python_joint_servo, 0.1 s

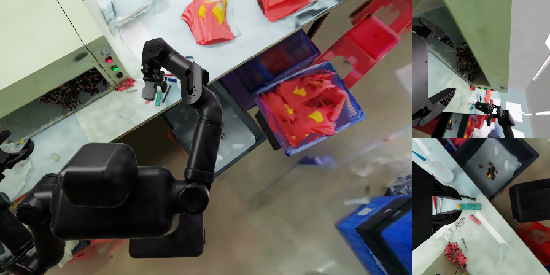R joints 78 -167 -59 -61 -4 -38 63, 508 -50 38, -1 0 -100, 14 99 0, 28. L joints 42 12 74 -141 39 37 -61, 261 451 196, 89 -34 -29, -36 -93 -1, 94. Camera 2 -260 1117, 24 -1 -97, -2 -100 0
right.servo_j([1.361, -2.910, -1.025, -1.056, -0.065, -0.661, 1.091])
right.gripper.move(0.028)
left.servo_j([0.732, 0.209, 1.297, -2.453, 0.688, 0.648, -1.058])
left.gripper.move(0.094)

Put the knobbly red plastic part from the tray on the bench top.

right.servo_j([1.271, -2.716, -1.068, -1.331, -0.074, -0.540, 1.165])
right.gripper.move(0.034)
